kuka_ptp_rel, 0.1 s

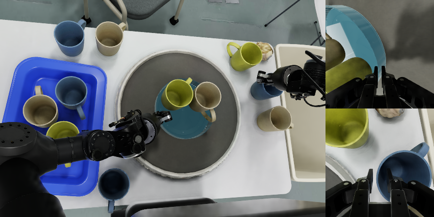R joints 65 -30 -15 50 138 -30 26, 442 -357 99, 25 -10 -96, -21 -98 4, 25. L joints -45 13 -1 -90 54 17 37, 308 25 66, 42 -41 -81, -23 82 -53, 9. Camera 149 207 874, 21 -24 -95, 0 -97 24

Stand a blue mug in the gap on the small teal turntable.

R: PTP_REL {A1 -0.14, A2 0.27, A3 0.21, A4 -0.39, A5 -0.40, A6 -0.38, A7 0.08}
R: GRIP(0.0)
L: GRIP(6.9)
